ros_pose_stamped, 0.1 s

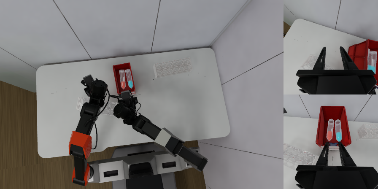R 429 26 148, 86 5 -51, 8 -100 4, 28. L 503 202 178, 75 27 -60, 34 -94 0, 42. Camera 223 -9 1245, 17 -4 -98, -12 -99 2
right_pose: {position: {x: 0.4290, y: 0.0259, z: 0.1475}, orientation: {x: -0.868, y: -0.045, z: -0.494, w: 0.001}}
right_gripper: {position: 0.0275}
left_pose: {position: {x: 0.5030, y: 0.2017, z: 0.1782}, orientation: {x: -0.882, y: -0.158, z: -0.438, w: 0.076}}
left_gripper: {position: 0.0419}

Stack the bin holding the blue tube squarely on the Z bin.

right_pose: {position: {x: 0.4297, y: 0.0257, z: 0.1445}, orientation: {x: -0.867, y: -0.046, z: -0.496, w: -0.001}}
right_gripper: {position: 0.0234}
left_gripper: {position: 0.0430}
